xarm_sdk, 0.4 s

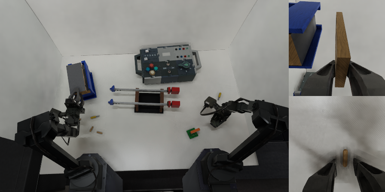R 244 -378 13, 0 1 -100, 68 -74 0, 26. L 368 348 202, 100 -2 0, 0 0 100, 16. Camera -20 32 1017, 39 -1 -92, -4 -100 -1
right.set_servo_cartesian([244.0, -378.3, 13.0, -179.8, -0.2, 42.6])
right.set_gripper_position(335)
left.set_servo_cartesian([368.3, 347.8, 202.3, 90.3, 0.0, 89.0])
left.set_gripper_position(199)

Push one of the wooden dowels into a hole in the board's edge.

right.set_servo_cartesian([243.9, -378.3, 13.0, -179.8, -0.2, 42.6])
right.set_gripper_position(0)
left.set_servo_cartesian([368.2, 347.7, 201.9, 90.3, -20.3, 89.0])
left.set_gripper_position(0)
